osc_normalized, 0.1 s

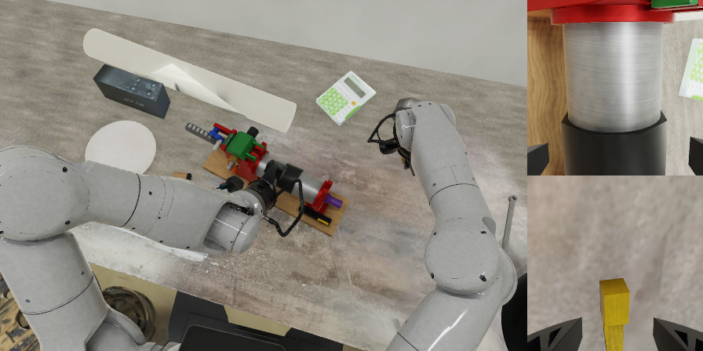R 622 -313 77, 26 -19 -95, 93 30 20, 38. L 434 16 141, 67 -22 -70, 68 -20 71, 83. Camera 105 -29 965, 38 9 -92, 23 -97 0

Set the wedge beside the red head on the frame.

[0.012, -0.013, -0.032, 0.000, 0.000, 0.000, 0.13, 0.000, 0.000, 0.000, 0.000, 0.000, 0.000, -0.84]
